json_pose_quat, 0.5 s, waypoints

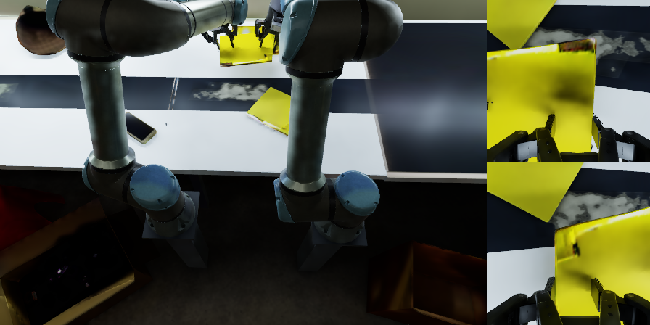R 642 -36 129, 2 22 -98, 6 97 22, 49. L 640 125 130, 2 -21 -98, -12 97 -21, 49. Camera -338 1 970, 49 3 -87, 4 -100 -2
{"right": {"position": [0.642, -0.036, 0.129], "rotation": [0.005, 0.032, 0.993, 0.109], "gripper": 0.049}, "left": {"position": [0.640, 0.125, 0.130], "rotation": [0.003, -0.061, 0.992, -0.106], "gripper": 0.049}}

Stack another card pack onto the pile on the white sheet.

{"right": {"position": [0.666, -0.035, 0.122], "rotation": [0.003, 0.053, 0.992, 0.113], "gripper": 0.048}, "left": {"position": [0.671, 0.121, 0.125], "rotation": [0.002, -0.040, 0.993, -0.112], "gripper": 0.048}}
